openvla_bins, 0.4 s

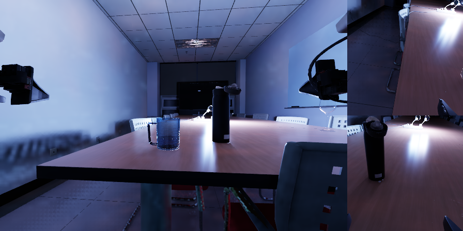R 294 -51 301, -1 8 100, 100 -4 2, 87. L -296 -36 309, 4 10 99, 100 -7 -3, 87. Camera 118, 0 -100 -2

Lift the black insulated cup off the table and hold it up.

116 129 148 128 140 128 255 128 128 128 128 128 128 255
